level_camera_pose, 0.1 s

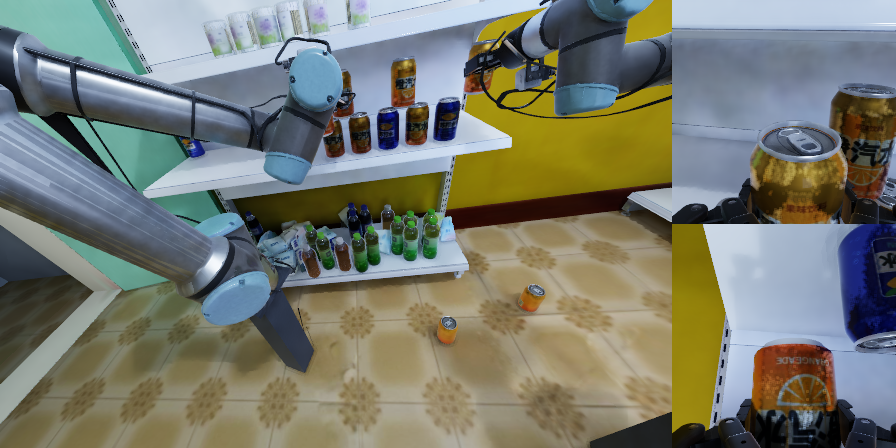R 375 113 740, -14 35 93, -99 0 -15, 67. L -67 124 661, -11 31 95, 99 -1 11, 67. Camera 997, -11 61 79, 99 17 0
R594528435486535593401500485067 L483531415489531595599499511067

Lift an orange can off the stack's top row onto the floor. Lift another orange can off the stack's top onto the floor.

R596531437483535592402500482026 L478533417488531594599500513026
